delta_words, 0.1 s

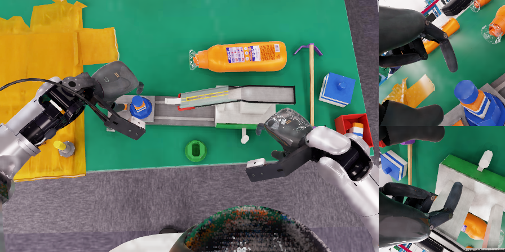R 201 852 171, -17 99 -1, -55 -9 83, 54, tips 25 112 133, 35 139 156, 23 95 76, -2 102 77, -25 106 74. L -159 859 294, 4 100 5, -72 7 -69, 46, tips 48 -118 122, 49 -138 149, 20 -97 66, 0 -104 68, -17 -108 66. Camera 985, 0 97 24, 100 0 0

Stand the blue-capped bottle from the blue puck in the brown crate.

R close 2t500500500i500500500m500500500r500500500 L right 11 down 26 away 3 tipaway 0 open 6t500500500i500500500r500500500
